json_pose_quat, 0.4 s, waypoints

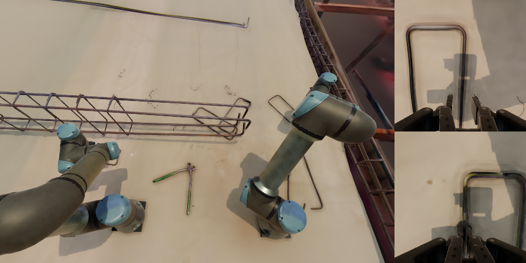R 642 -619 9, 0 0 -100, -56 83 0, 6. L 266 593 50, 1 14 -99, -100 9 0, 30. Camera -108 21 1030, 50 1 -86, 4 -100 1
{"right": {"position": [0.642, -0.619, 0.009], "rotation": [0.001, -0.296, 0.955, -0.001], "gripper": 0.006}, "left": {"position": [0.266, 0.593, 0.050], "rotation": [0.051, -0.674, 0.735, 0.049], "gripper": 0.030}}

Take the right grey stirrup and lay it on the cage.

{"right": {"position": [0.642, -0.620, 0.038], "rotation": [0.001, -0.299, 0.954, -0.002], "gripper": 0.000}, "left": {"rotation": [0.046, -0.675, 0.734, 0.051]}}
